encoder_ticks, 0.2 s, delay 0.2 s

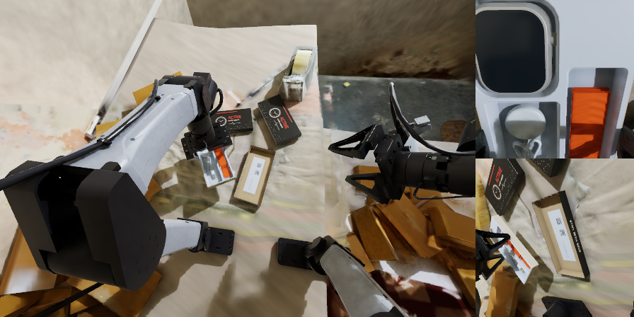R joints -33 74 69 -90 -41 -2, 209 -168 212, 30 59 -75, -44 -61 -66, 98. L joints -1 90 66 -68 -2 -30, 257 168 89, -5 4 -100, 49 -87 -6, 86. Camera 64 19 565, 35 12 -93, 13 -99 -8
1668,2888,2830,1019,1577,2027,98,2041,3075,2797,1269,2026,1709,86

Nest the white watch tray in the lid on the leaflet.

1668,2888,2830,1019,1577,2027,98,1843,3071,2811,1223,1974,1733,81
